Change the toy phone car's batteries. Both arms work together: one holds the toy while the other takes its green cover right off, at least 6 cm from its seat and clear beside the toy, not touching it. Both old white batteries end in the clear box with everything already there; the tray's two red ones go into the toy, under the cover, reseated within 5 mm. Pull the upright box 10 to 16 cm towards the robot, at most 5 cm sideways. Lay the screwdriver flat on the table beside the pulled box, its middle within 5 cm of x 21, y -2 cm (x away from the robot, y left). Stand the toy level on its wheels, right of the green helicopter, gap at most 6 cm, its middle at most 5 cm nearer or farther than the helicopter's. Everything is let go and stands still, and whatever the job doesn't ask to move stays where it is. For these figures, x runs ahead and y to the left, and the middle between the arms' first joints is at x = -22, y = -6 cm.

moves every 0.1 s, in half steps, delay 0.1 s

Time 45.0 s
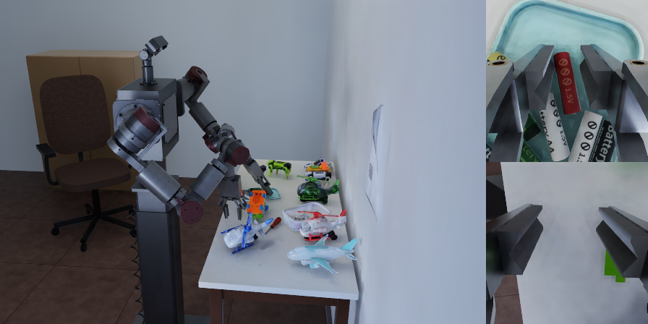C521 R490714660507595530597501475042e453674600 L532720736549584525545500411021e480659776

L500502500500502500479
L498500500500500500488e509496505
L498500500500500500488
L500500500500502500488
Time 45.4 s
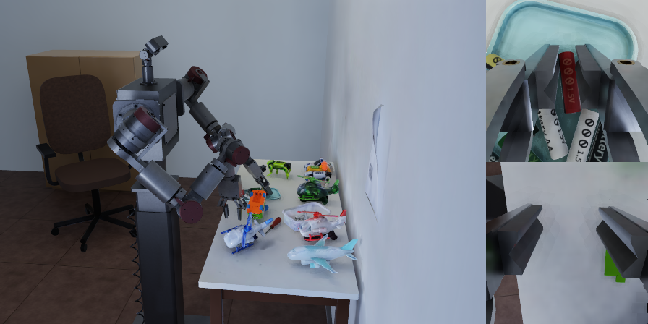C521 R490714660507595530597501475042e453674600 L532720736549584524543500410013e481658777

hold
hold
hold
hold
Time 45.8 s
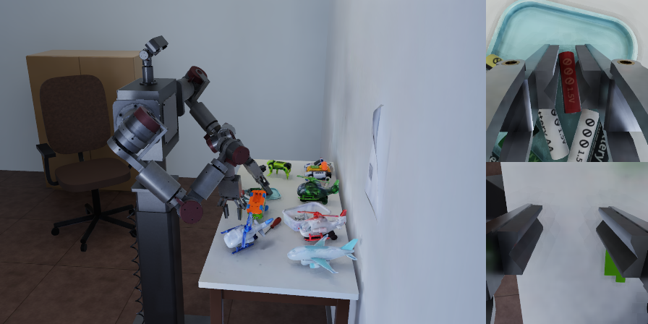C521 R490714660507595530597501475042e453674600 L532720736550584523542500409013e481658777

L500484500
L500468500
L501454492504520502490
L498448482508542503490e536476520
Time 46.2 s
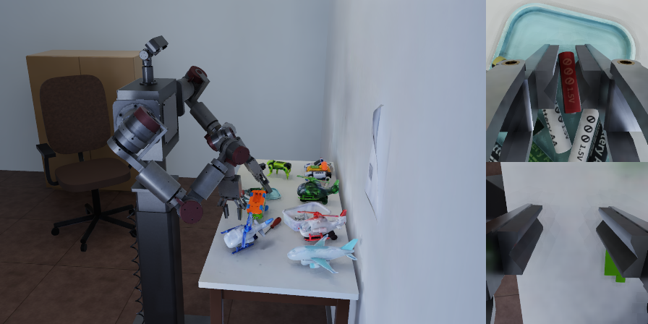C521 R490714660507595530597501475042e453674600 L531717735549584522539501408013e483657778

L497434474512566503490e550468535
L496422468516584502490
L496422462516588502490
L495430456517588504490
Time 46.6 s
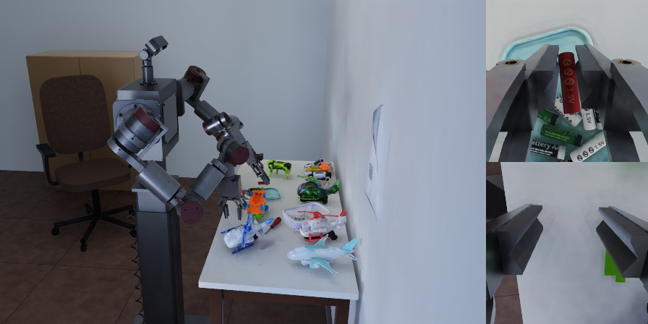C521 R490714660507595530597501475042e453674600 L529703729553585503486512402013e492651784

L489442443517588504490
L487452435517588504490
L482468426517588504490
L480480416515586504490
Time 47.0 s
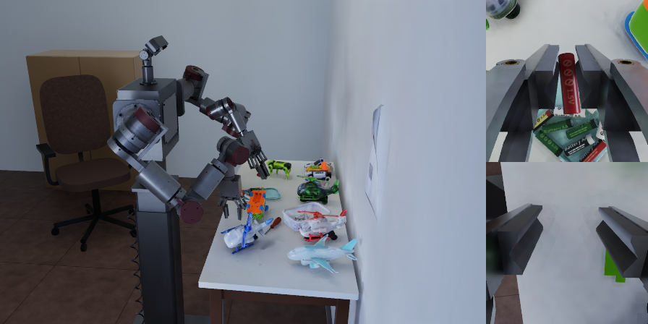C521 R490714660507595530597501475042e453674600 L525693716543588480426523437013e501640789

L478488412517586504490
L476490410515586504490
L476502416513572505490
L479514422511556505490
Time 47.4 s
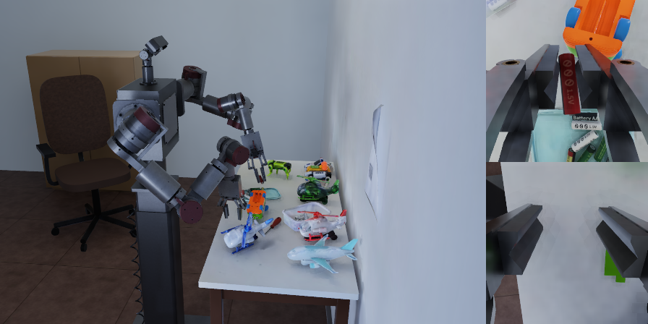C521 R490714660507595530597501475042e453674600 L520691698523592469403524499013e503630785

L475526422511552505490
L477536424510546503490
L484528445506532501490
L484516462502520502490e479478460
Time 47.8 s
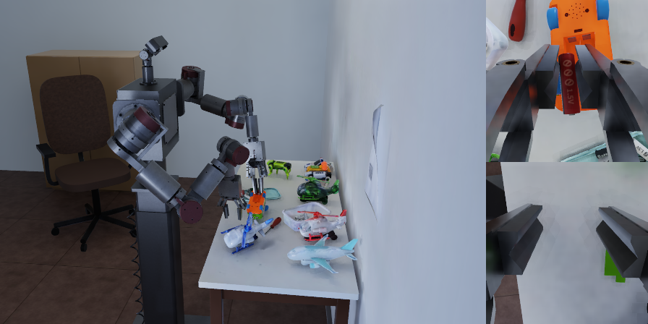C521 R490714660507595530597501475042e453674600 L516697683509595471410520538013e499625772

L492508481502508502490e490480479
L497500494
hold
hold
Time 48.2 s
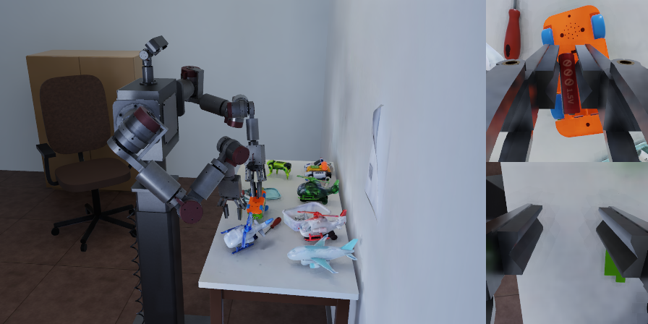C521 R490714660507595530597501475042e453674600 L514699679506596471412519543013e496622767

hold
L504508504501496494490
L509516505503492490490
L505518507501496494490
L501518508
L502512504500500500514
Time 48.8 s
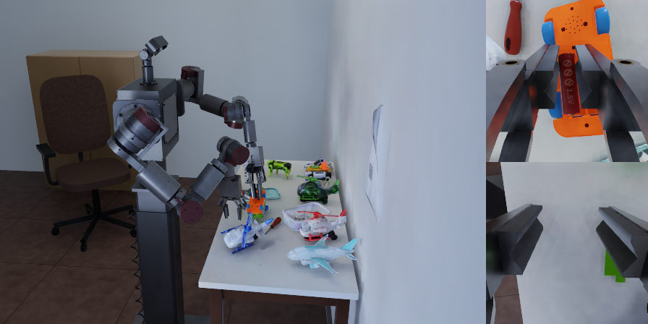C521 R490714660507595530597501475042e453674600 L515702680512595472411522540013e496623767

L500504502500500500509e502490500
L500500500500500500507e502488500
hold
hold
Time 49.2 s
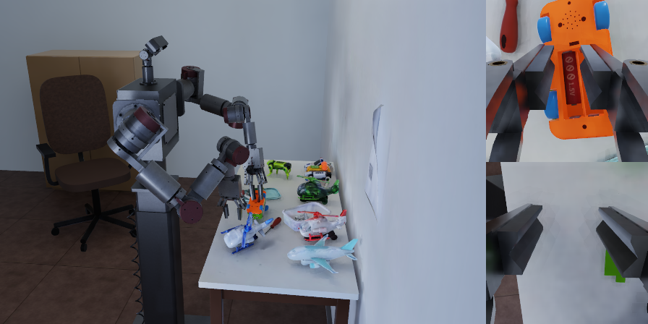C521 R490714660507595530597501475042e453674600 L515703681512595472411522540021e497623768

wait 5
L500480502
L500460502
L506448538494492505500
L510446571489484509500
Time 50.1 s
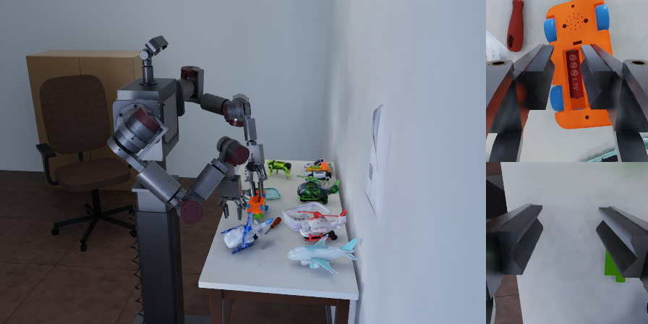C521 R490714660507595530597501475042e453674600 L515698682511595472411522539021e499621771

L506468604487480512500
L489488620485476514500
L476512627483474514500
L466524629483476514500
